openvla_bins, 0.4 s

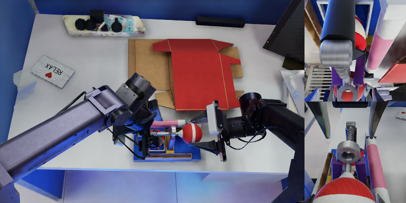R 112 90 815, -96 15 25, -3 -90 44, 60. L 20 77 784, 52 34 78, -5 -90 43, 57. Camera 868, 5 -43 -90

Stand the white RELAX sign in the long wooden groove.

130 127 126 128 129 129 143 112 111 123 131 121 139 167
